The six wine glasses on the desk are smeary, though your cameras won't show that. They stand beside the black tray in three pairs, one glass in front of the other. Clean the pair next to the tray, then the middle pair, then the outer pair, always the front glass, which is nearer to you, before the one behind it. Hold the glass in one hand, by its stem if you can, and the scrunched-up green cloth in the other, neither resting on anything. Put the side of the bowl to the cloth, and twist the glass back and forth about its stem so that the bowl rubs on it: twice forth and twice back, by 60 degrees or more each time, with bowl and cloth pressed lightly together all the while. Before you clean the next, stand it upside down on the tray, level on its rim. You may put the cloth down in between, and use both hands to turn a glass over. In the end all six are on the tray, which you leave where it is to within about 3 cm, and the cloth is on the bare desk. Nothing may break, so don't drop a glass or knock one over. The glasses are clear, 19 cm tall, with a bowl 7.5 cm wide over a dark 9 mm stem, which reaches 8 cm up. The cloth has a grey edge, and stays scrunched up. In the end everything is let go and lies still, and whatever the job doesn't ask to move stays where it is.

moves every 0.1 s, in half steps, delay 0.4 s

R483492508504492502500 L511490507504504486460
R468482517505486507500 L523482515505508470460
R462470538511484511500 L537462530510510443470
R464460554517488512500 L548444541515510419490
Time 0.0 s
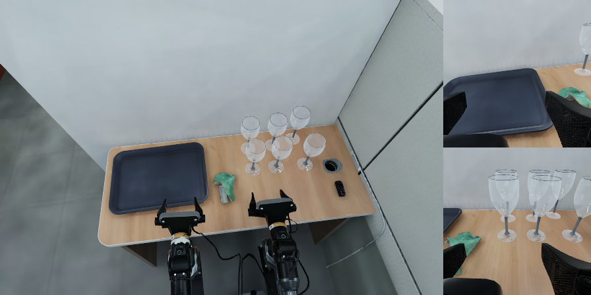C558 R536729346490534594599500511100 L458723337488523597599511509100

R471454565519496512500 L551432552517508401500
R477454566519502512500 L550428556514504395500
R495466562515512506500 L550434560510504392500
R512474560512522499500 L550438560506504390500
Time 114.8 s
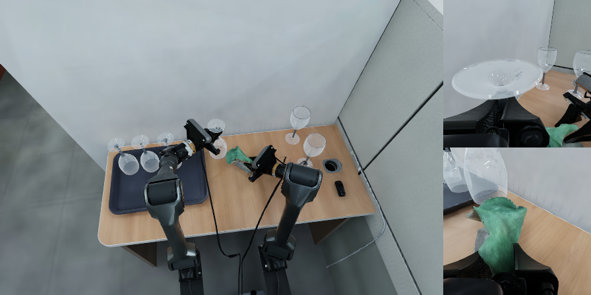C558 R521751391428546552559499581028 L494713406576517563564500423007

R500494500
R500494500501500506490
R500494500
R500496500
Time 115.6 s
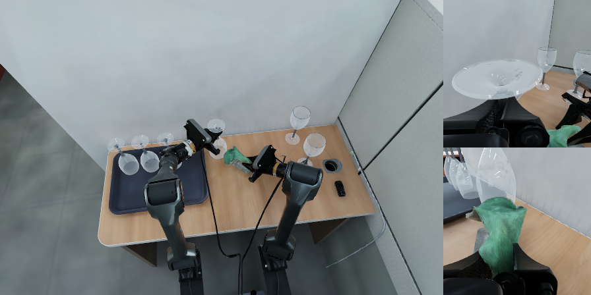C558 R519749390423542549554501584027 L494713406576517563564500423007

R489498507
R478498514 L500500498
R474496519
R472498519
R482502514 L498500500498490500493
R491502509 L498500502498478498493
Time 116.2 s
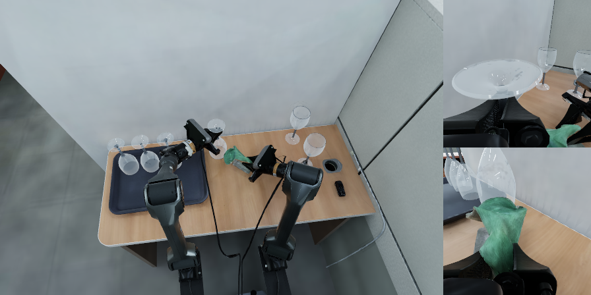C558 R518748391423541549554501584026 L494713406576517563564500423007

R495502506 L496500502498454498493
R496504504 L494500503500434498493
R496504502 L492500503500426498493
R496504502 L490498501498426496493
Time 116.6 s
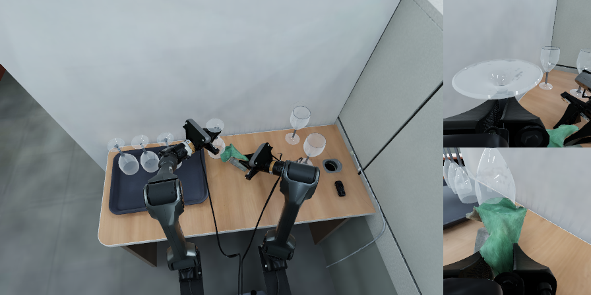C558 R515748393423540549554501584026 L492713407573517566567501426007

R494502501 L490496499498432496493
R494502499 L492496497500436496493
R496500500 L492496495500436496493
L493496493500434498493
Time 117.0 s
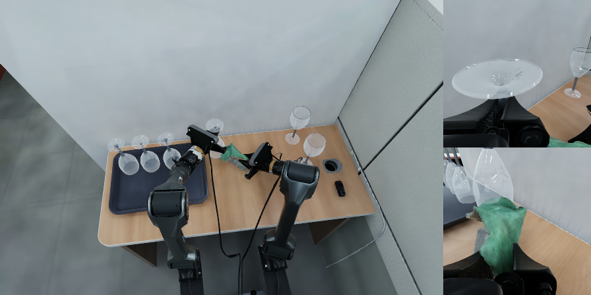C558 R515748393424541550555501583026 L491713408546517587588502453007

L495496491502428496493
L501494494502424496493
L509494493502438496493
L513496489500454498493
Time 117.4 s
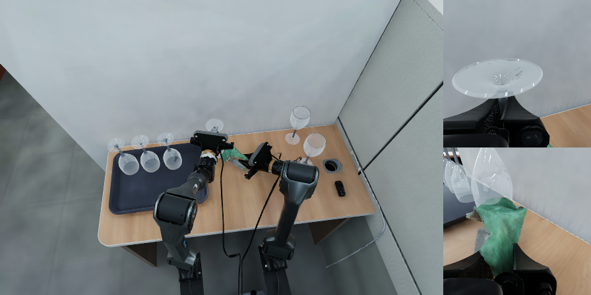C558 R515748394424542550555501583026 L489714408510518598599502490007

L521496492500490498493
L529496495502518498493
L538498498502552498493
L544498499500576498493
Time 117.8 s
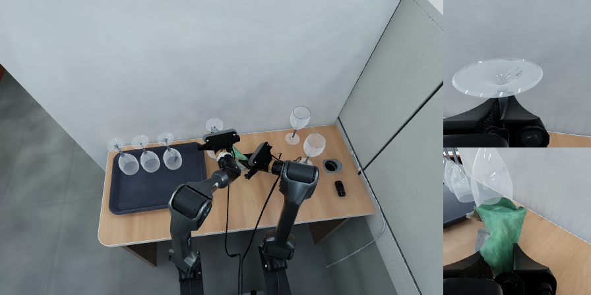C558 R515748394424542550555501583026 L487713408470517594595502530007

L547500497498586498493
L549502493498586500493
L546504487496580502493
L542508484496576502493
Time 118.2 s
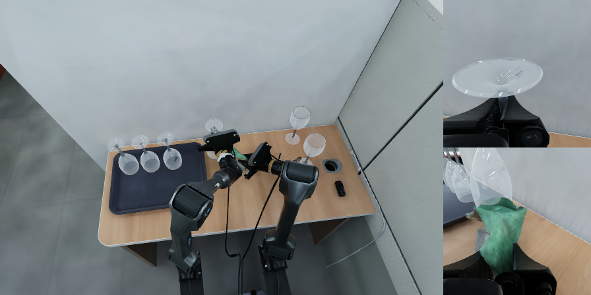C558 R515748393424542550555501584025 L487713407475516596597502525007

L538510480494576501493
L534510480494578501493
L532508479494582499493
L530506479494586499493
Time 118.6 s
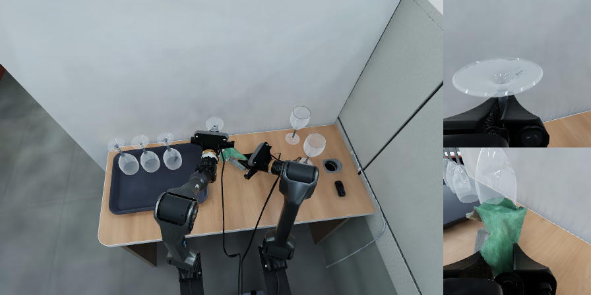C558 R514748393423541549554501584025 L490712408517515598599502483007

L524504479496574500493
L517504478496560500493
L510504483496524498493
L505502489496496498493
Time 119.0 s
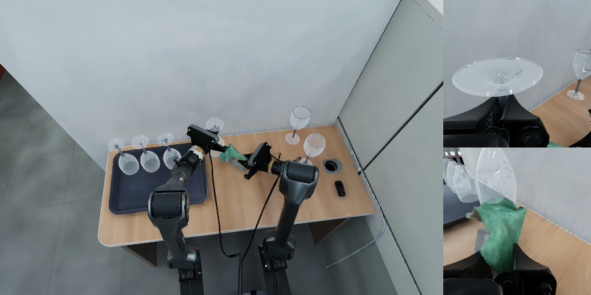C558 R514748393423541549554501584025 L491712408553517583584502446007

L500502496498462496493
L496502500498438496493
L494500499498426496493
L492500499498426496493
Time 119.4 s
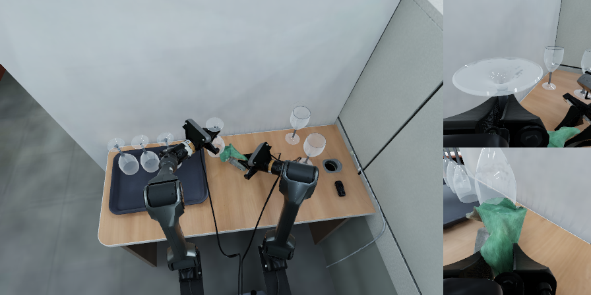C558 R514748393423541549554501584025 L492713407572518568568502427008

L494498497500432496493
L496498496500436496493
L494496495500436498493
L493496493500434498493
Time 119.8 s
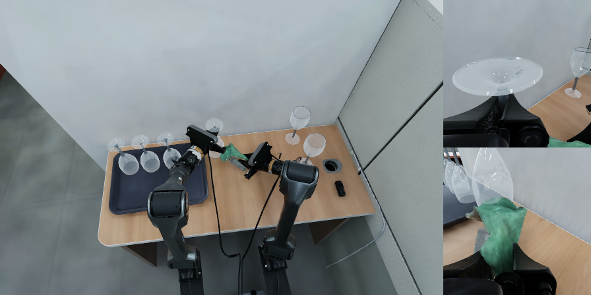C558 R515748394424541550555501583025 L491713407550518585586502449008

L497496494500430496493
L499496494502424496493
L509496491502438496493
L513496489500454498493
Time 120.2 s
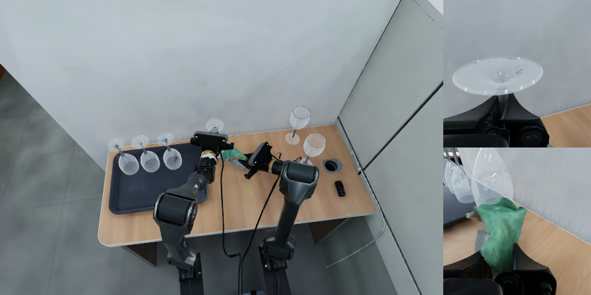C558 R515748394424541550555501583025 L489713408514518597599502485008

L519498492500490498493
L527496495500518498493
L536496498502552498493
L542498499502576498493
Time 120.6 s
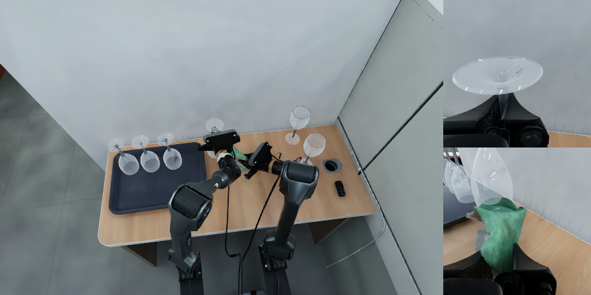C558 R515748394424541550555501583025 L487713407470516594595502530008

L547498497500586500493
L547500493498586500493
L543504489496580502493
L540506484496574502493
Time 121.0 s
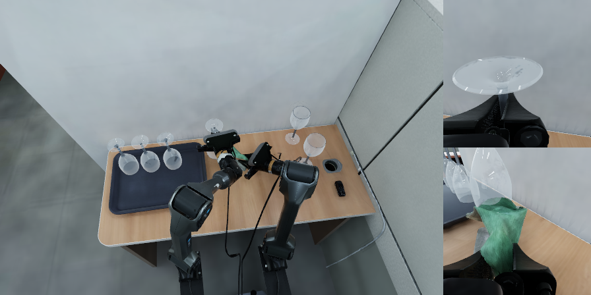C558 R515748393424541550555501584025 L487713407471516594596502529008

L536508482496574502493
L532510479494576501493
L530506481494582499493
L530506479496588500493
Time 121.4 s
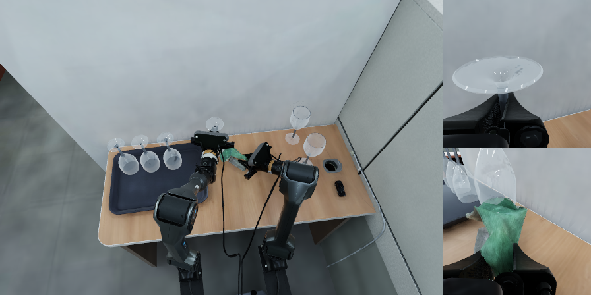C558 R515748393424541549555501584025 L489712408512515598599501487008

R517500490 L523504478496574500493
R534500480 L514504479496560500493
R528500481 L512502483496536500493
R518502484 L507502487498520500493
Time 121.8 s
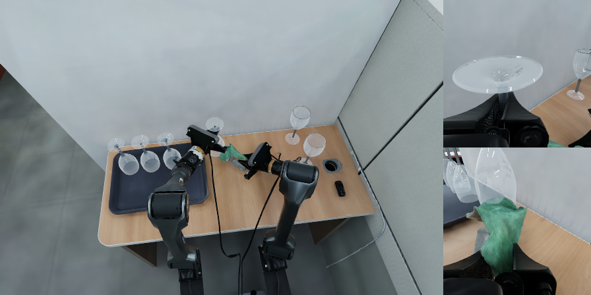C558 R515748393423541549554501584025 L491712408552517584584502447008

R506502487 L505500490498508500493
R503502488 L503500494
R503502488
R503502492
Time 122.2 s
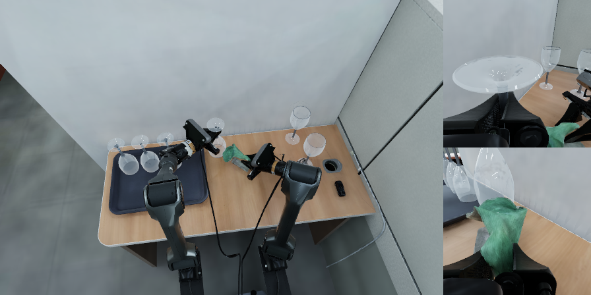C558 R518748392424541550555501583025 L493713406574518564565501424008

R502502496
hold
hold
hold
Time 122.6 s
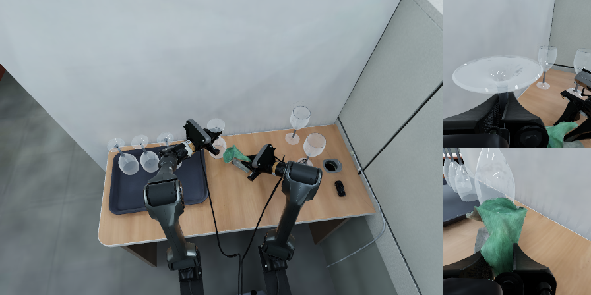C558 R518748391423541549555501584025 L493713405575518563564500423008

hold
L483492508502498498493
L464482514502496498493
R499508506496508496490 L450456495509482493493
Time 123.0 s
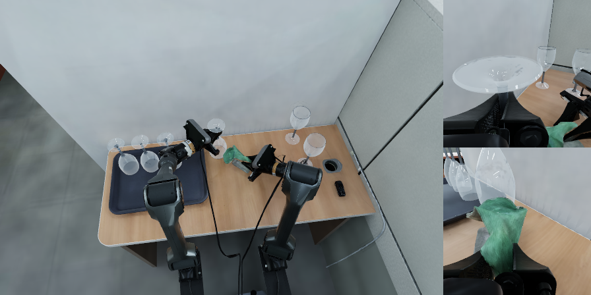C558 R518748391423541549555501584025 L494713405576518562563500423008

R497518512495518489490 L447434472515470490493
R501536512488530481490 L439418437524456485493
R505550511483540474490 L429410418528444485493
R510550503481538474490 L416428402526436485493
R514544498482532478490 L407446393524430486493
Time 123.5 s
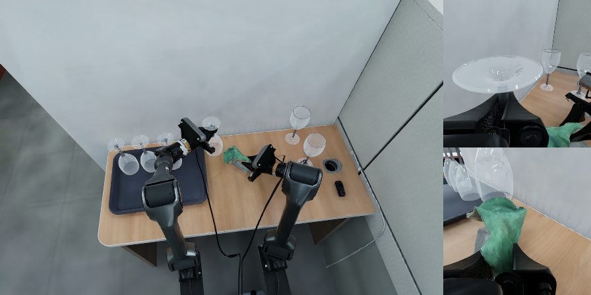C558 R518748391424541550555501584025 L489710406574516565566500425008

R515534494486524482490 L393474396521426488493
R511528493487518487490 L380492400517422490493
R507518495491510491490 L364506419513418491493
R504510498495506493490 L353514431509416491493
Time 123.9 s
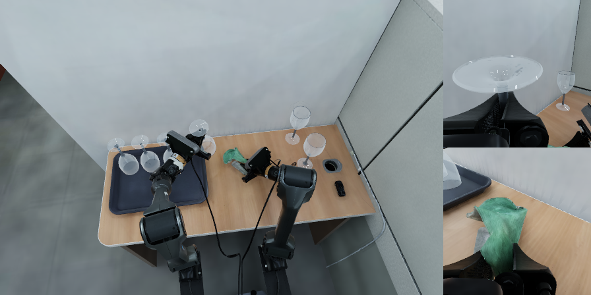C558 R518755391440554559570500572025 L478695391552498586586503448008

R504506500 L342520450503418490493
R502506500 L335524460497418492493
R502506500 L336530476491422491493
R502506500 L337534486487426491493
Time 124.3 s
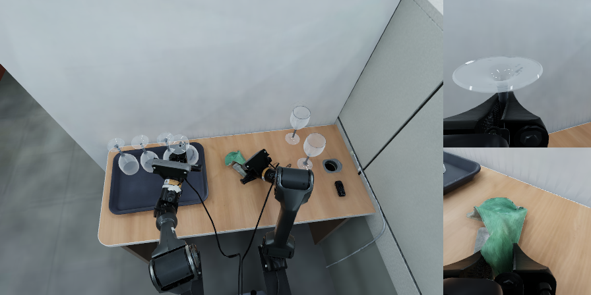C558 R519758390448561560575499566025 L459692376512486598599500488008

R502504500 L337546498479430490493
L339550504477432489493
L349568502471434485493
L358582496470434483493
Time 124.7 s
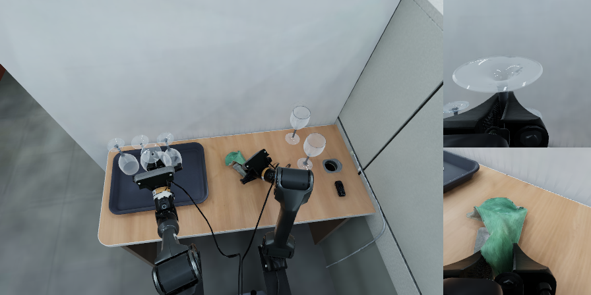C558 R520758390449562560576499565025 L434695370467486593594495532008

L382600491470444481493
L405610488470452483493
L447598490481472490493
L476580495490488497493
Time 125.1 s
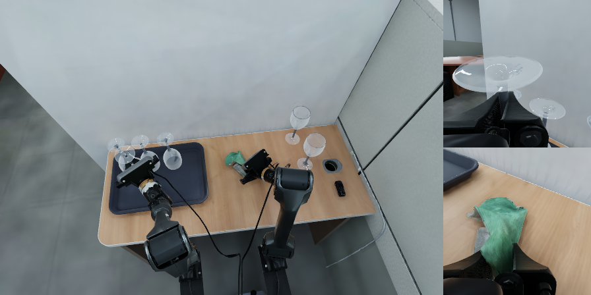C558 R520759390450562560576498565025 L408703371433500575575495566008

L494550499
L502536500
L506520501
L506510501
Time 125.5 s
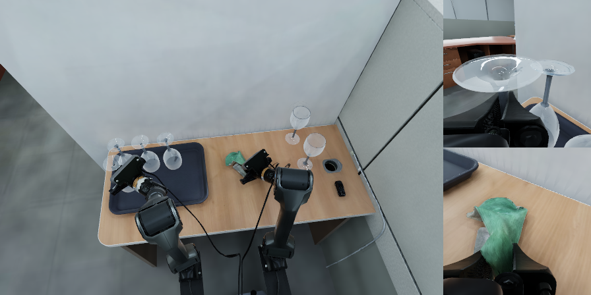C558 R520759390450562560576498565025 L393720369418517554555499583008

L506504501
L506504501
L506504501
L506504501
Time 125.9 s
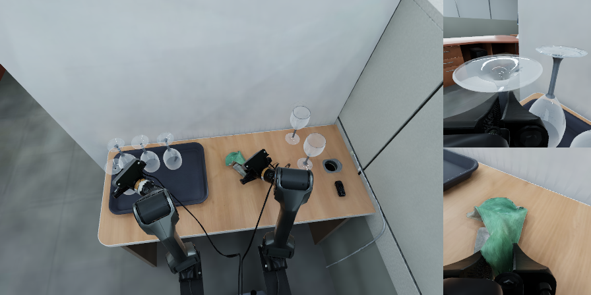C558 R520759390450562560576498565025 L392726369417517553554499584008

L506504501
L504504500
L502504500
hold
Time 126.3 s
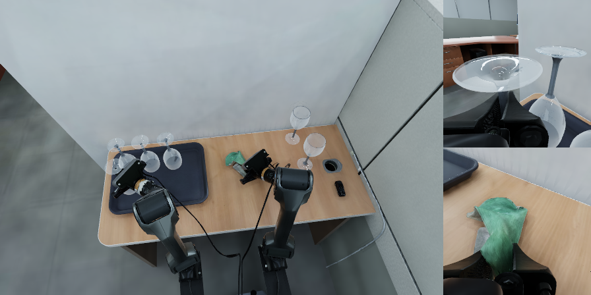C558 R520759390450562560576498565025 L393725369417516554554499584008

hold
hold
hold
hold
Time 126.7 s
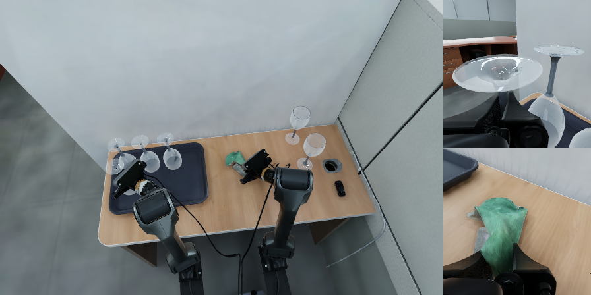C558 R520759390450562560576498565025 L393726369417516554555500584008

R500500500500500500540 L502502498498500498540
R500500500502500500540 L502502498498500498540
R500498500502500502540 L502502498498500498539
R498496500502500502540 L502502496498500498519
R498476498509498509533 L522498486500500498506
R501456494515498514518 L541494476
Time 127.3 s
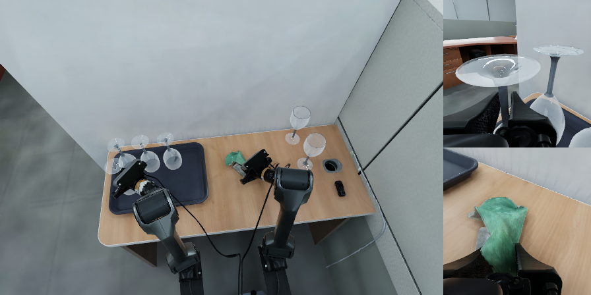C558 R520759390450563560576498565042 L393726369417516554555500584027

R511422491526502521505 L564490469504502496500
R521398488534506524500 L578486466509502495500
R555400494534528516500 L589482494530510481500
R584412501529548507500 L596482525548516469500
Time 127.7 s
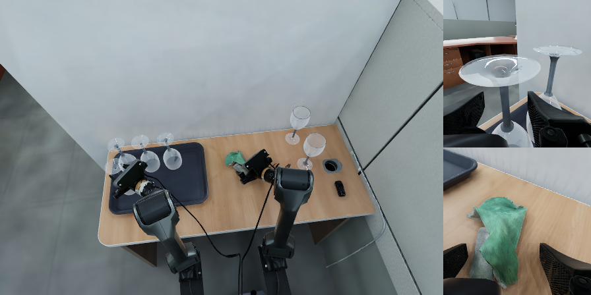C558 R520758390450561561576498565097 L395725368418516555555500583055

R615430499520566500500 L604480546563524455500
R634440491514576500500 L611478554568526447500
R646450476510580499500 L615480549567528439500
R647456466510582501500 L620478547564530435500
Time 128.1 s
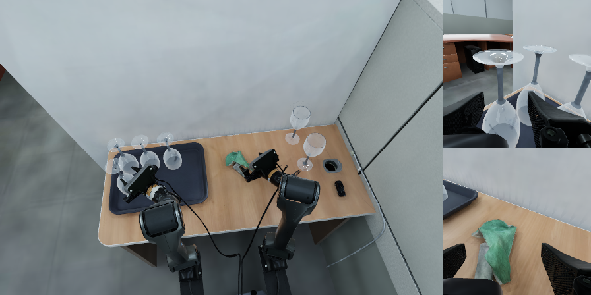C558 R526744389451546574582496557099 L408724365421517559558490581055

R645452460511580505500 L622480540560532430500
R644448455511578507500 L625482534556534428500
R632444456513570509500 L628484526550534425500
R617446459513562509500 L629482518547534423500
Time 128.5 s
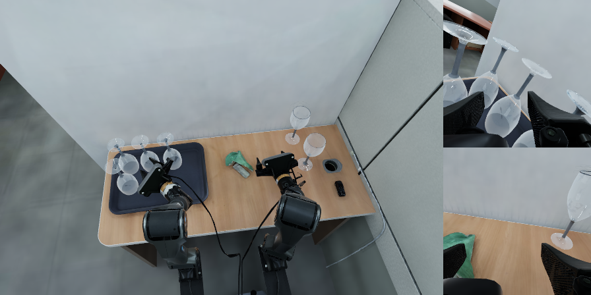C558 R546733388486538591598492519099 L426721373435514575558446561055

R588456465511548507500 L628482510541534420500
R567460475511536505500 L626482504537534418500
R542470486508520503500 L627482496529536417500
R523480496506510501500 L626482490525536416500
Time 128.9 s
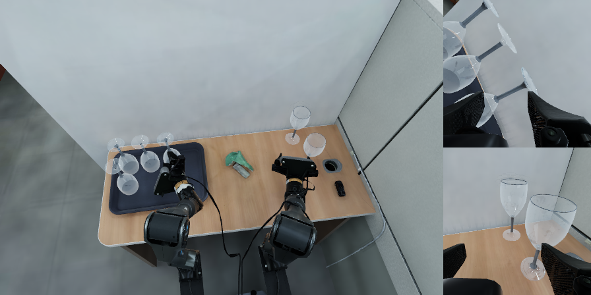C558 R566726382520533592598495480099 L443719378452512587540415533055

R510486501 L617484483519536420500
R506488503 L609488480514534423500
R506488503 L585490481509526441500
R504488502 L564492483505520454500
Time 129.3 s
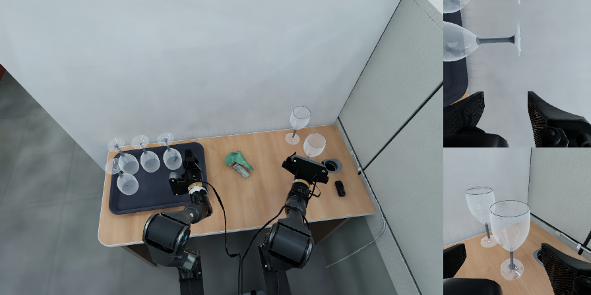C558 R578721377540530587591501458099 L466716379476509597494400508055

R504488502 L538492488505512476500
R504490502 L519494494503506488500
R502494500 L508494497
R502498500 L506496499
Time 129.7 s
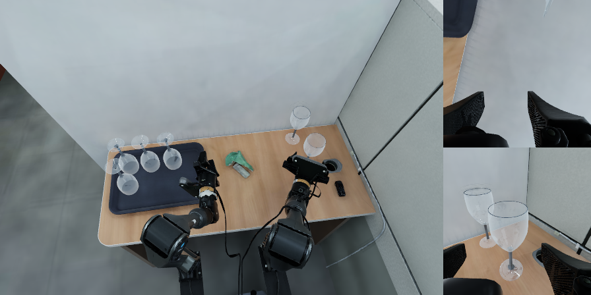C558 R578721377540530586590501457099 L482714377496507600457410505055

L506496499
L504496498
L504498498
hold
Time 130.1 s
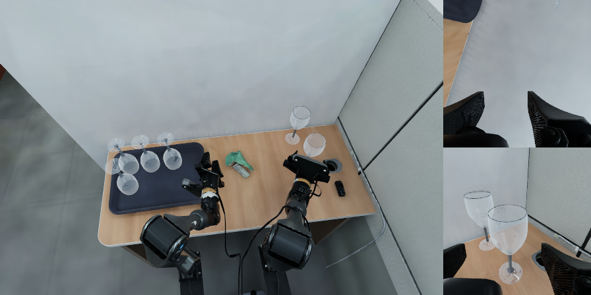C558 R579719378541529587590501457099 L485714376499507600450414505055

hold
hold
hold
hold
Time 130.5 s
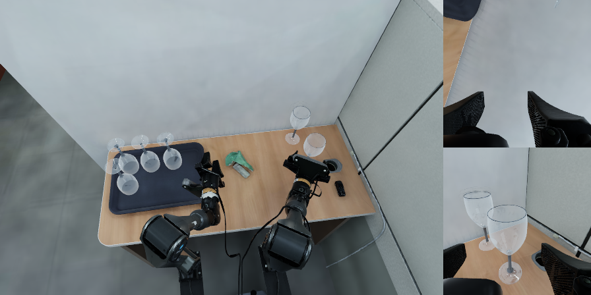C558 R579719377541528587590501457099 L486713375500506600450414505055

R512504523
R523508545
R536514572
R545520589
R538520579
R527518561
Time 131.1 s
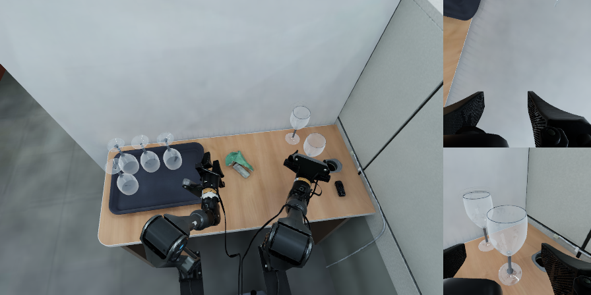C558 R579719378541529587590501457099 L486713375500506600450414505055

R513510532
R504506515
R499502506
R500502504
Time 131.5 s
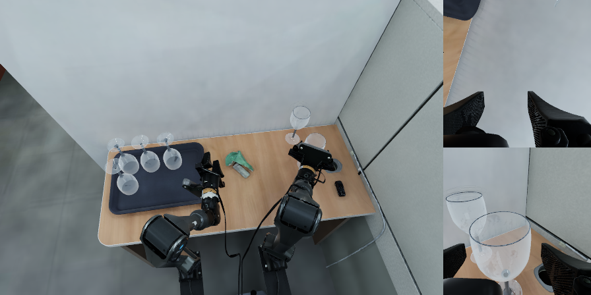C558 R586723392541529586590500457099 L486713375500506600450414505055

hold
hold
hold
hold
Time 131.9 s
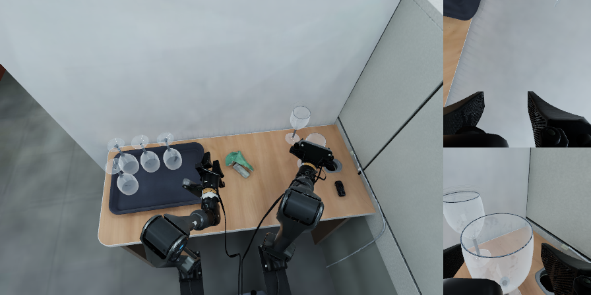C558 R588724394541529586590500457099 L486713375500506600450414505055

hold
hold
R500500500500500498492
R498500500500500498492
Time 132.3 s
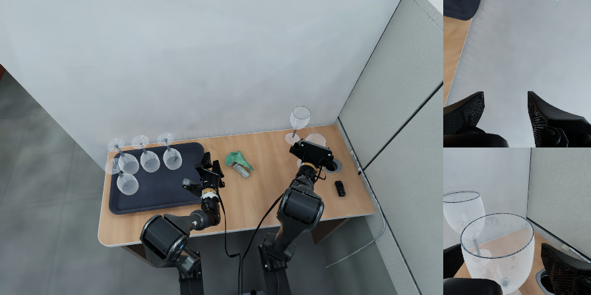C558 R588724395541529587590501457099 L486713375500506600450414505055

R498500500500500498485
R498502500500500500485
R498502500498498500485
R498504498498500500485
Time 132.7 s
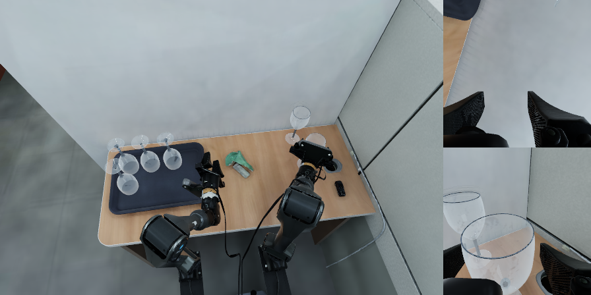C558 R588724395541529587590501457096 L486713375500506600450414505055

R498504500498500500485
R500504498498500500492
R496482496500500502492
R495462493500500502492
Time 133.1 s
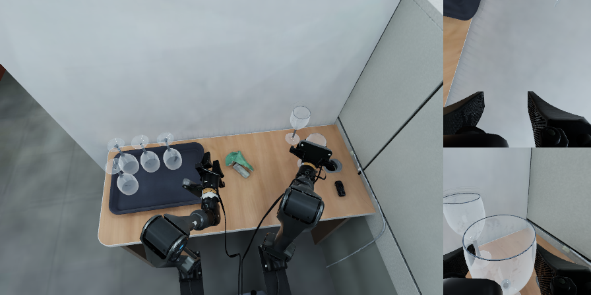C558 R588723395541528587590500457075 L486713375500506600450414505055

R461454506508494515490
R433446521519488526490
R389444538531480544490
R358444545538474556490
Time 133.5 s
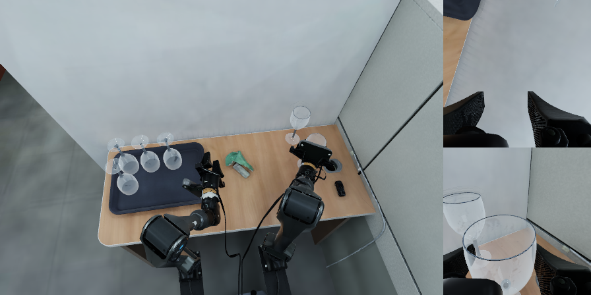C558 R587723394541529586590500457075 L486713375500506600450414505055

R339444539537470564490
R332444530537466568490
R331440514533462568490
R331436504529456568490
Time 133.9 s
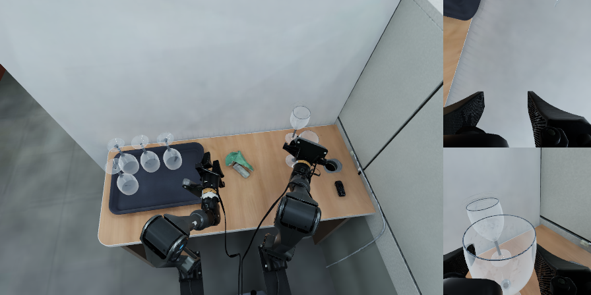C558 R576720397531530590591518463075 L486713375500506600450414505055

R330434489523450565490
R331432477521444563490
R341438462514440556490
R350442451508440551490
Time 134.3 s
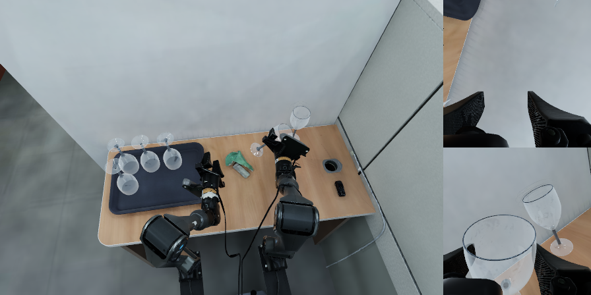C558 R549714402505522597582555484075 L486713375500506600450414505055

R380454453504450539490
R408462456501460530490
R449470470502476518490
R474474483505488513490
